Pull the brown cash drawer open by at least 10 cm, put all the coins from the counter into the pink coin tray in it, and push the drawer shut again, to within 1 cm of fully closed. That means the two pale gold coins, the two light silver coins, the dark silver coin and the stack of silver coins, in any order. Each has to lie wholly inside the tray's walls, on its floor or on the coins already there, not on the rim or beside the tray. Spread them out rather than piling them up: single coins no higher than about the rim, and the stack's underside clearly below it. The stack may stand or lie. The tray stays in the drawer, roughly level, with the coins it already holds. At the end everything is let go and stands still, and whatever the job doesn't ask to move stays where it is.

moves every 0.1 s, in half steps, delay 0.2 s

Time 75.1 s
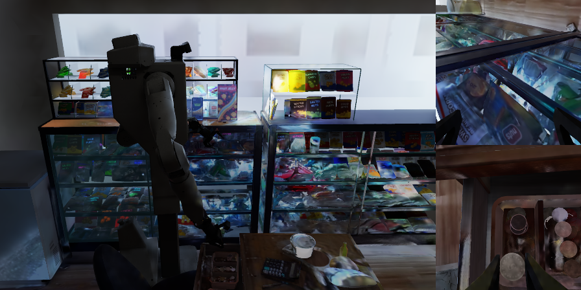C520 R505766596554584504495508400024e448624551 L503686770575566510435575492089e359663732

R496536499
R496536497
R494530503
R494524503
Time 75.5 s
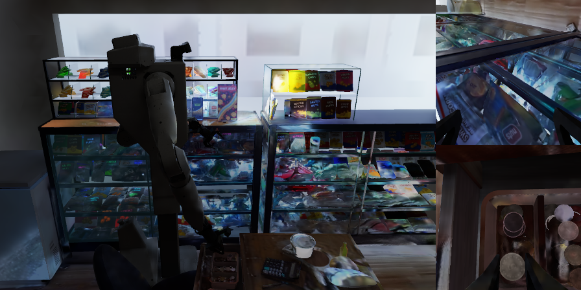C520 R506772595554584504495508400024e448629554 L503686770575566510435575492089e359663732

R494522503
R494520501
R494520501
R494518501
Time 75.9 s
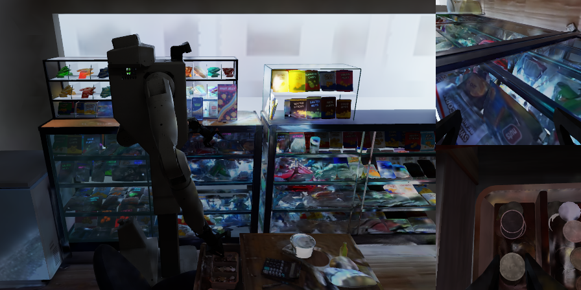C520 R506775595554584504495508400024e448632556 L503686770575566510435575492089e359663732

R494516503
R494510503500500500514
R494506503500500500509
R494504503502500500505
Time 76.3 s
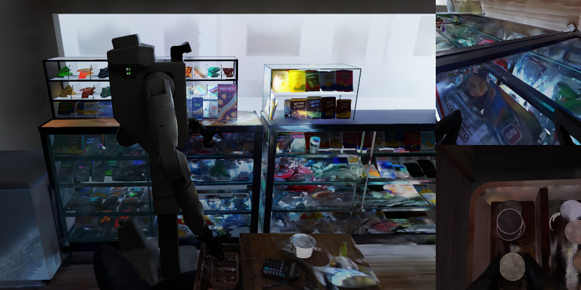C520 R506777595554584504495508400031e448633557 L503686770575566510435575492089e359663732

R494504501
R494504501
R496504501
hold
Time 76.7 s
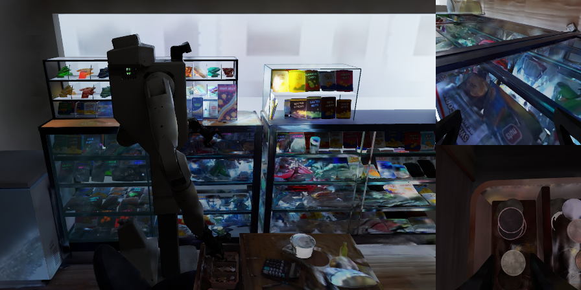C520 R506778595554584504495508400034e448634557 L503686770575566510435575492089e359663732

hold
hold
hold
hold
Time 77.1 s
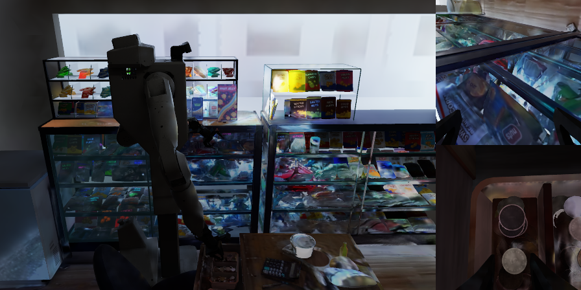C520 R505778596554584504495509401034e448633556 L503686770575566510435575492089e359663732

R500482498
R499466496
R499452494
R502446484
R504422488
R503400496
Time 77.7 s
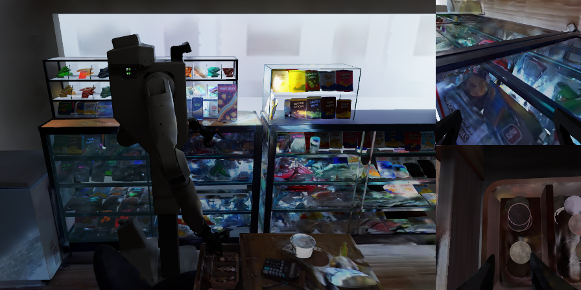C520 R504771596553585505494509401034e447627553 L503686770575566510435575492089e359663732

R506386519500494500500
R514382534498488498500
R522394563501480496500
R523410584503476496500e496466485
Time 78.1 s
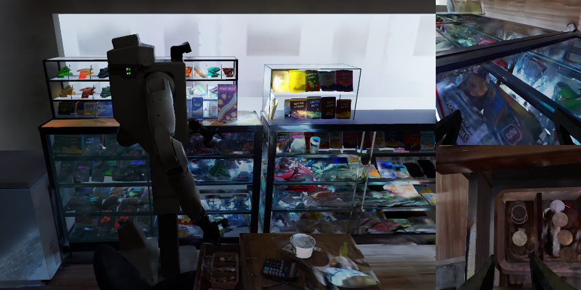C520 R502749601552585507499509400034e446614546 L503686770575566510435575492089e359663732

R525420598504474497500e497482494
R519422601504472497500
R500432595502472500500
R510428590502474498500
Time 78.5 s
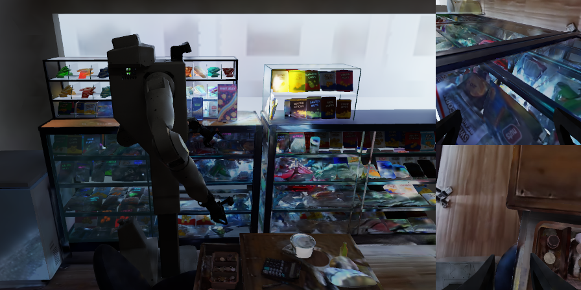C520 R509734619553583519516512402034e447609544 L503686770575566510435575492089e359663732

R526420594503474494500
R531416599503474492500
R529416599503474494500
R523420600505474495500
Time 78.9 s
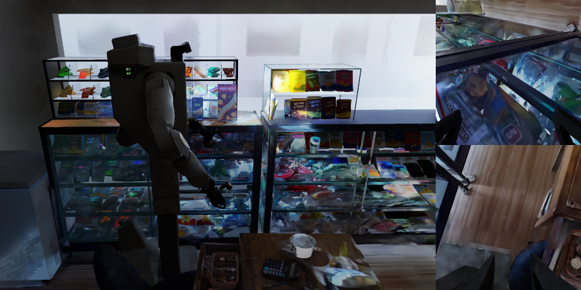C520 R509721636548583529533513407034e449608544 L503686770575566510435575492089e359663732

R525420604505474495500
R525420604505474495500
R525418604505476495500e523538521
R523418604503476494500e525544525
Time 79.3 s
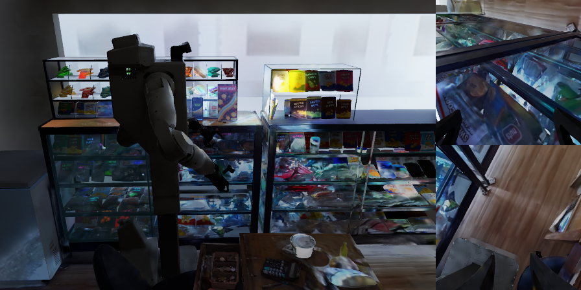C520 R513705658543581540552515416034e454612547 L503686770575566510435575492089e359663732

R512424606503476494500
R496434606504474501500
R510424608506474497500
R518418607505474495500
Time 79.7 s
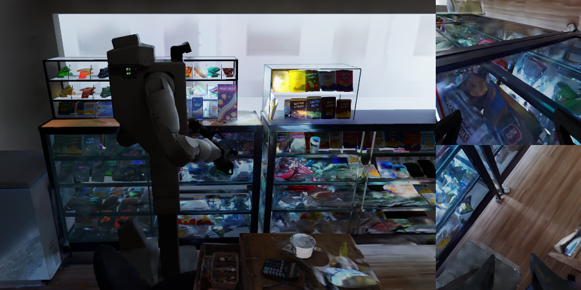C520 R514691678536580548566515426034e461620553 L503686770575566510435575492089e359663732

R520414610505472493500
R511416612507472495500
R508418612507470495500e570542568
R506418610507470495500
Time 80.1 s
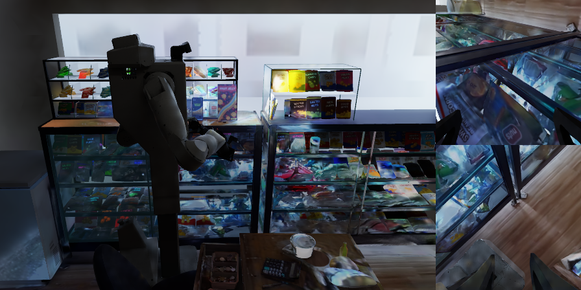C520 R517677698528578556579515440034e473629564 L503686770575566510435575492089e359663732

R504420609507470495500
R504422609505470495500
R504422609505470493500e606488584
R500420611505472495500e610472587
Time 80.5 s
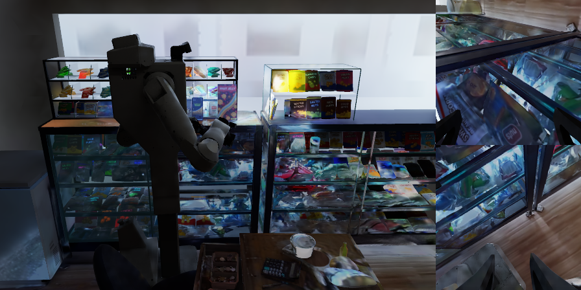C520 R517665716518576563589516456034e485633576 L503686770575566510435575492089e359663732

R499422613505470495500e611462593
R504418620503470492500e611460605
R499422619505470493500e603458606
R496438608505474493500e588454596
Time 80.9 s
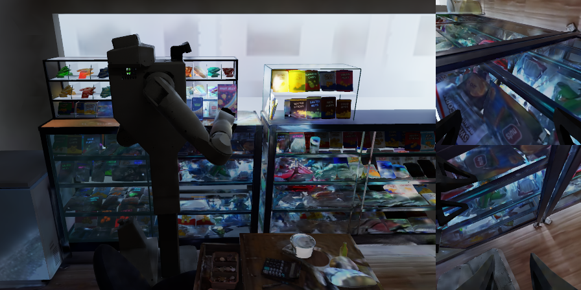C520 R517652736508573568595515473034e503630592 L503686770575566510435575492089e359663732

R498452591503478494500e574452582
R500466581503482494505
R500474577503482494505
R498482574503484494500e549450569
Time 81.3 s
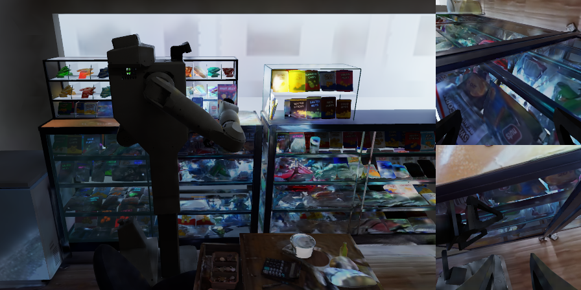C520 R515644753498571570598514488036e516623608 L503686770575566510435575492089e359663732

R496490576501484496500e551440569
R498490578501482496500e549438573
R505482583505484493500
R501486581505484493500
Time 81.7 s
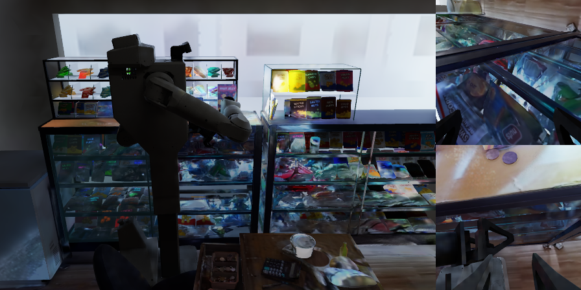C520 R513646765490572569599515499038e523617620 L503686770575566510435575492089e359663732

R496498576503484496500e530448577
R494506574501484496500e528444576
R498504574501486494500
R504494577503490494500
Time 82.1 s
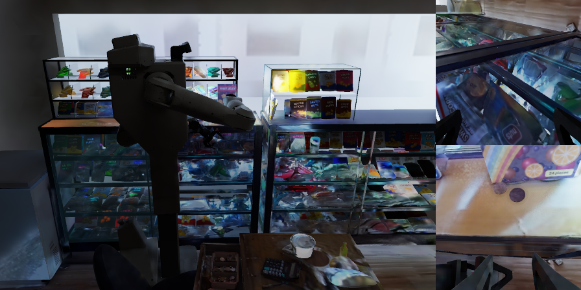C520 R511648779483571569599513510038e528610634 L503686770575566510435575492089e359663732

R499502566503492496500
R496504548500494498500
R499508536
R502510531
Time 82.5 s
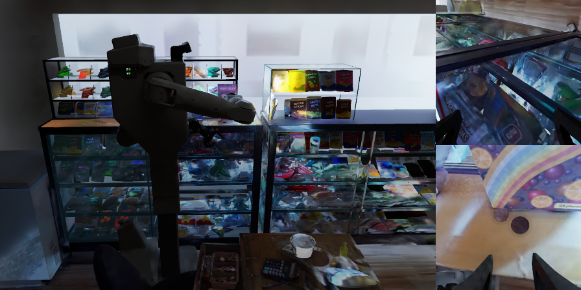C520 R512646793481569570598512516038e530606646 L503686770575566510435575492089e359663732

R505508527
R501506522e501490524
R499506520e501490520
R502504516
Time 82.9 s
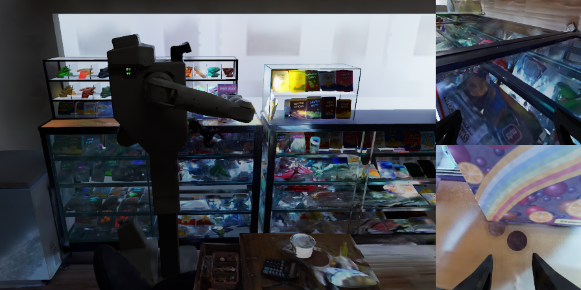C520 R512648798481569570598511516038e530606652 L503686770575566510435575492089e359663732

R502500514
R500500514
R502502514
R501500510
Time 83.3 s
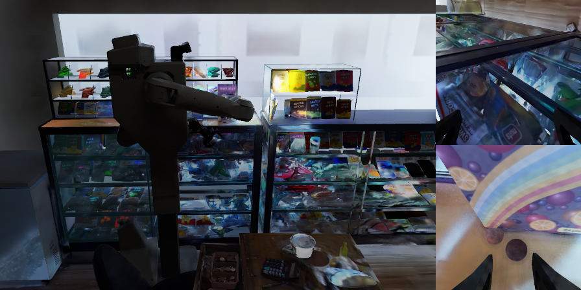C520 R512650801481570569598511516038e530606655 L503686770575566510435575492089e359663732

R501498504
hold
hold
hold
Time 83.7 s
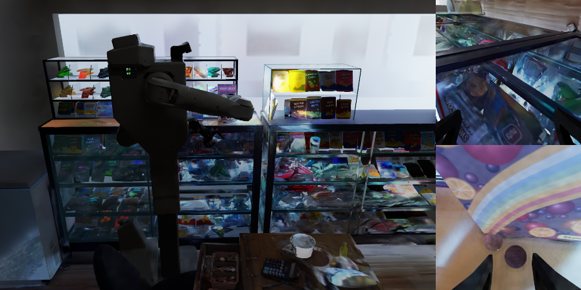C520 R512650802481569569598511516038e529606657 L503686770575566510435575492089e359663732

R501512504
R499524506
R497522506
R497520504
R497520506
R497522504e492526503
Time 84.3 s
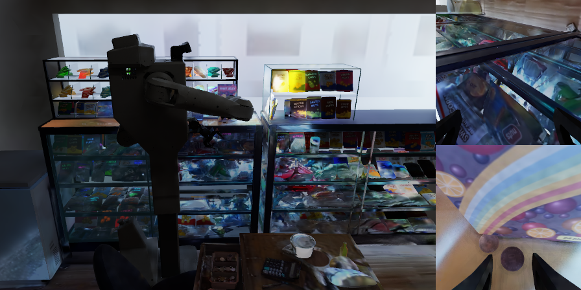C520 R513652803481569569598510516038e529607657 L503686770575566510435575492089e359663732

R498514502e492524501
R494516501
R498510502
R500510502
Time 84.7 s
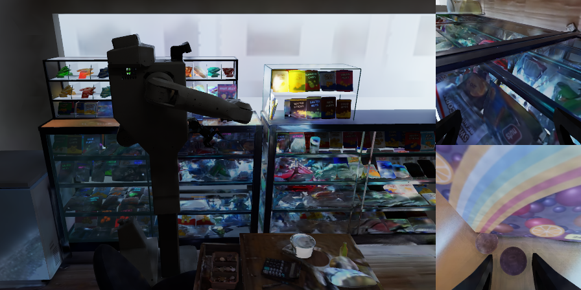C520 R512657803481570569598511516038e528610658 L503686770575566510435575492089e359663732

R500510500
R502510500
R504512501
R500510500e494518499
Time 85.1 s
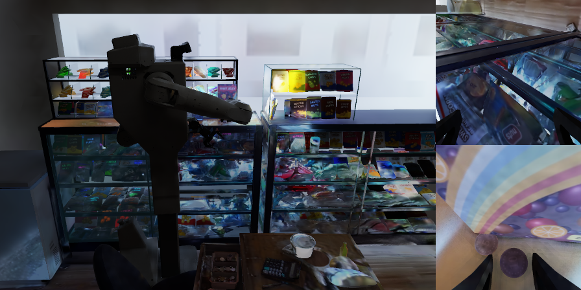C520 R513657804481569569598510516038e527611658 L503686770575566510435575492089e359663732

R498508500e494516499
R496510497
R498508498
R498506498
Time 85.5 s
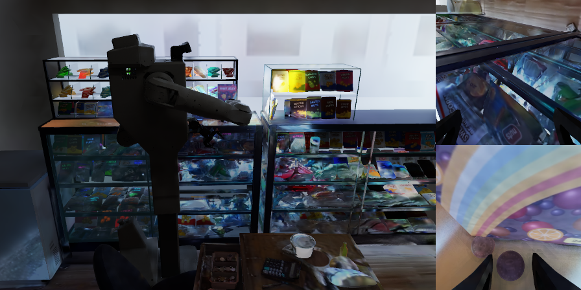C520 R513657804482569570598510516038e527612658 L503686770575566510435575492089e359663732

R498508498
R498506498
R498506498
R498506498
R498506498
R498506498500498500495
R498506498500498500495
R498506498500500500492
R496506497500500500492
R496504497500500500492
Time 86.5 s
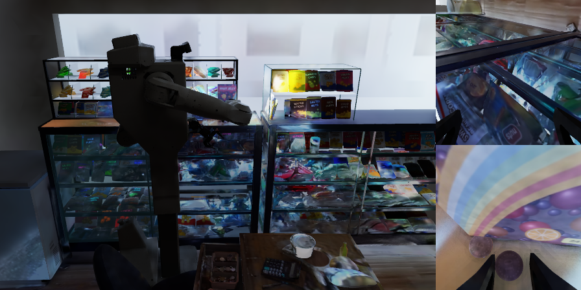C520 R513657804482569570598509517029e527612658 L503686770575566510435575492089e359663732

R496506497500500502492
R497494494500500502495
R500482488500500500495
R502464482498500500506
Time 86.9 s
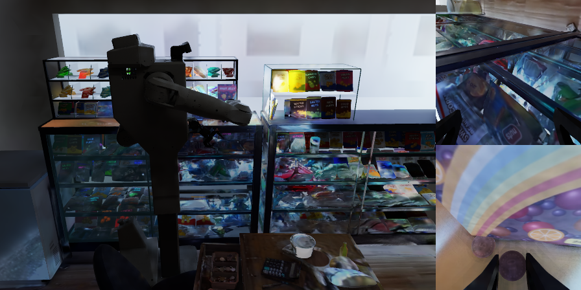C520 R513657804481569570598509517026e527612657 L503686770575566510435575492089e359663732

R507446479
R509458489e506488483
R512468500
R506484503
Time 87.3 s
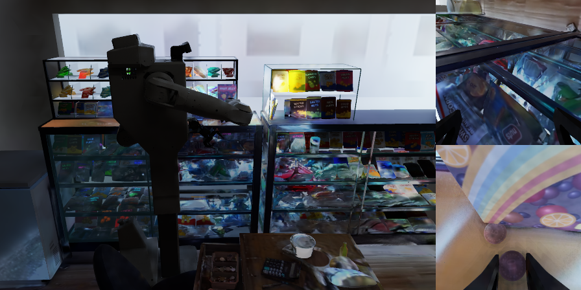C520 R512654801480570568598511517026e527612656 L503686770575566510435575492089e359663732

R506486503
R506488501
R506488503
R504490503
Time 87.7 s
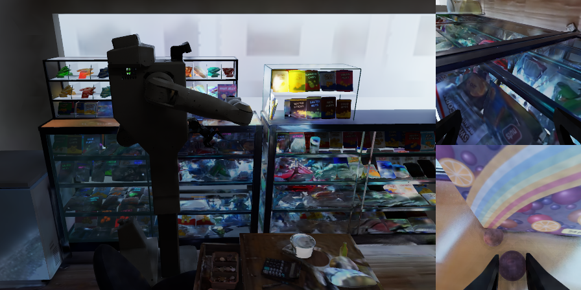C520 R512652801480570569598511517026e528611653 L503686770575566510435575492089e359663732

R502494500
R502496500
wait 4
R499490476
R500480452
R505478430
R512478425
R512478427500504500500
R508486426500510500500e504482424
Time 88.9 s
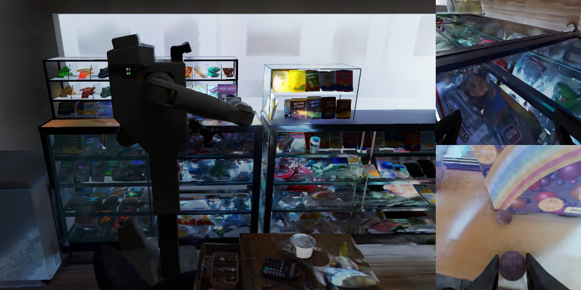C520 R512648788480570569598510517026e529609642 L503686770575566510435575492089e359663732

R506496424498514502500e500486423
R510494423498514502500
R510502423498516502500
R508506420498516502500
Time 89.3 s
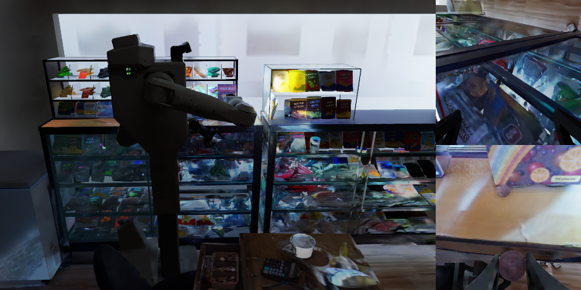C520 R513645776486570570599510510026e529607629 L503686770575566510435575492089e359663732

R502510422497514504500e486494424
R504512424497514504500e484488423
R510508425498516502500
R510510425498516502500
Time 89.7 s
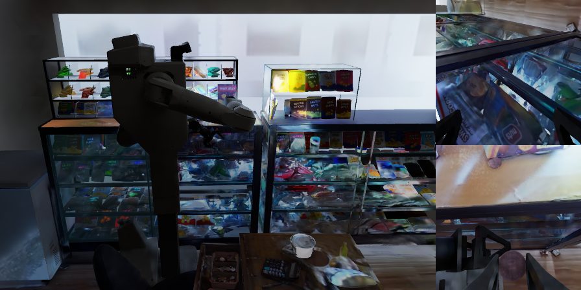C520 R514647760492571570599512499026e526607614 L503686770575566510435575492089e359663732

R506518424497516504500
R504524426499516504500
R502526426499516504500
R504528426497516504500
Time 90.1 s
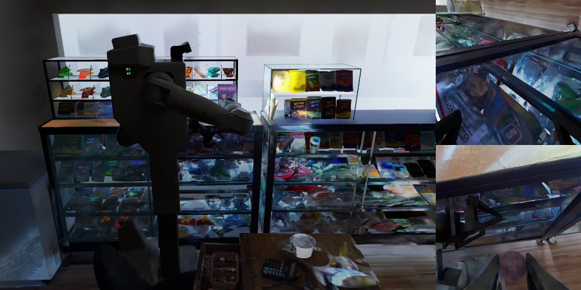C520 R516648746500572570599512488026e520607600 L503686770575566510435575492089e359663732

R505532428497516504500
R505534430497516504500
R503540430497516504500
R501544432497514504500
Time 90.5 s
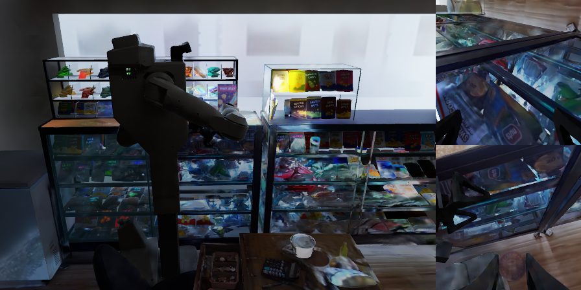C520 R518652733507572569597512477026e513608587 L503686770575566510435575492089e359663732

R501544434498514502500
R505544434498516502500e441524444
R503544434497518504500e436528447
R497552431497518506500
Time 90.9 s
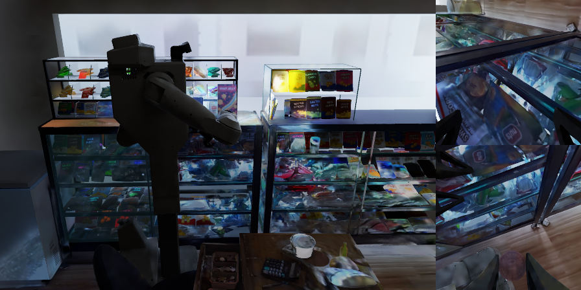C520 R518660720512573567594513468026e504609576 L503686770575566510435575492089e359663732

R497550431497518504500
R501546432498518502500
R501544434496518503500e439512456
R499546431496518503500e435514457
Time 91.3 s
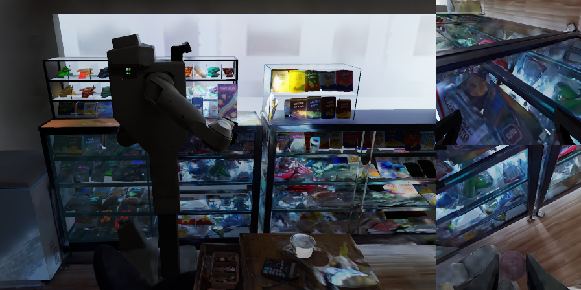C520 R520668708520574565589514456026e493612567 L503686770575566510435575492089e359663732

R491552430497518504500
R491552428497518504500
R495546429496516503500
R497542433497514504500
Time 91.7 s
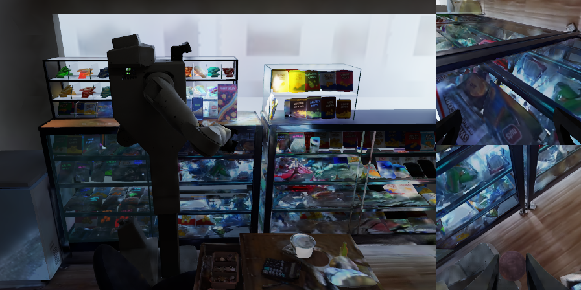C520 R520676695526575560583515446026e482612559 L503686770575566510435575492089e359663732

R497542433498516502500
R495544431498516502500e446494469
R493546430496514503500e445494471
R489550428495514505500
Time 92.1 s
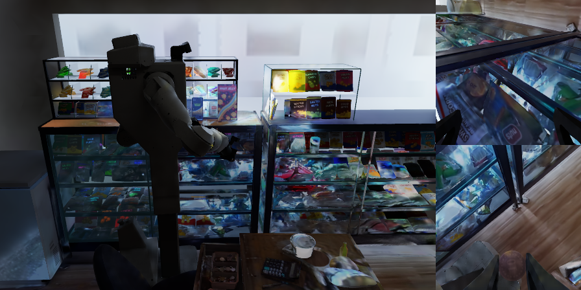C520 R519684681532576556576515437026e472609552 L503686770575566510435575492089e359663732

R489550428497514504500
R493544429498514502500
R495542429498514502500
R489546428497512504500
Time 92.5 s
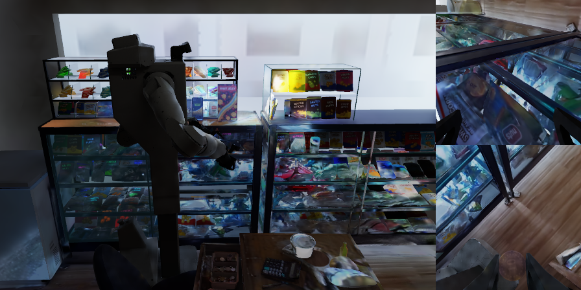C520 R520690670537577552570514430026e465606548 L503686770575566510435575492089e359663732

R491544430497512504500
R493542430496512501500
R493542432496514501500
R491544432497514504500
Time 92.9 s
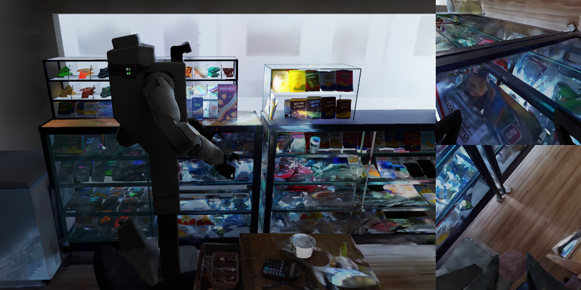C520 R519699655541578547562514423026e458602544 L503686770575566510435575492089e359663732

R489544430497514504500
R491542428498514502500
R489544428497514504500
R489544430497514504500
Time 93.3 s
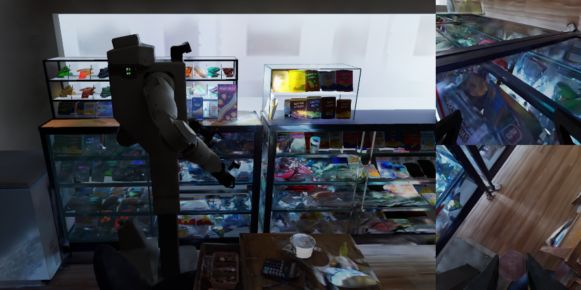C520 R518706642545579543555514417026e454599542 L503686770575566510435575492089e359663732

R489542432497516504500
R489542432497516504500
R489542432497514504500
R489542430497514504500
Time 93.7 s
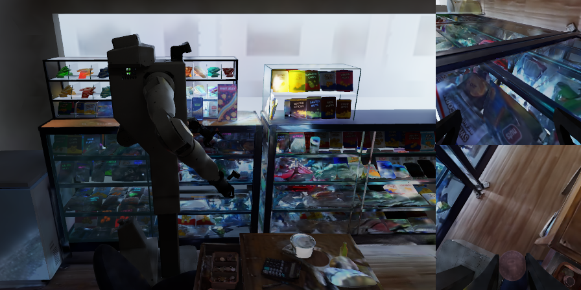C520 R517713629548580537546513412026e451596541 L503686770575566510435575492089e359663732

R489542430497516504500
R489542432497516504500
R487542434497514504500
R489542432497514504500
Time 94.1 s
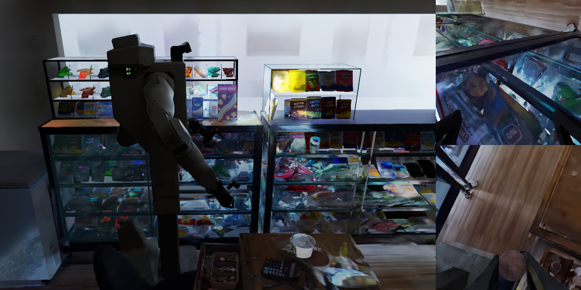C520 R517720618550581531537513408026e449596541 L503686770575566510435575492089e359663732

R489542432497514504500e484506498
R489542432498516502500e486508500
R480550423497518504500
R475556416497518506500
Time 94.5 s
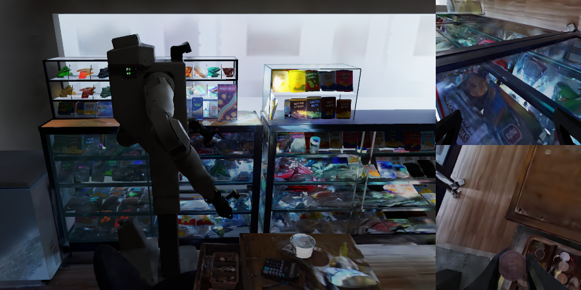C520 R516726607552581526529512405026e448596540 L503686770575566510435575492089e359663732

R478552420495516505500
R484544435497514504500
R491542444500514502500
R491544442500514502500
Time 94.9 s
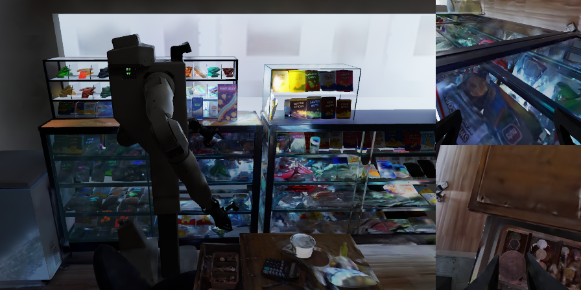C520 R514734590553583518517510402026e447597540 L503686770575566510435575492089e359663732

R490544436498514502500
R486544438497514504500
R487550444499516504500
R491556448500516502500
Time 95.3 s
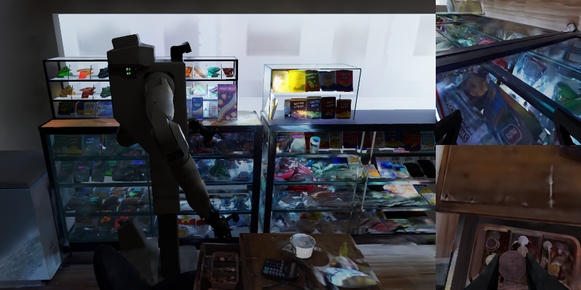C520 R514742577554583511507509401026e447600541 L503686770575566510435575492089e359663732

R490560452498516502500e494546513
R489566462499510504500e494554515
R483580463499506504500
R481586463499506506500
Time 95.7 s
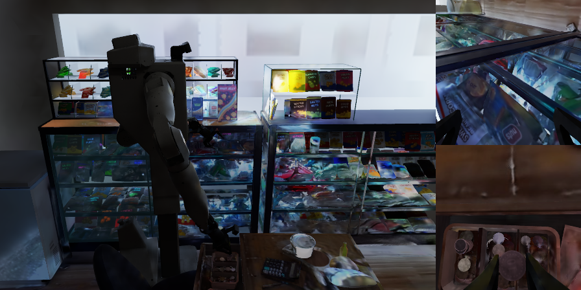C520 R515751568555583506498509400026e447607543 L503686770575566510435575492089e359663732

R483582480
R493572493
R498562500
R496552501
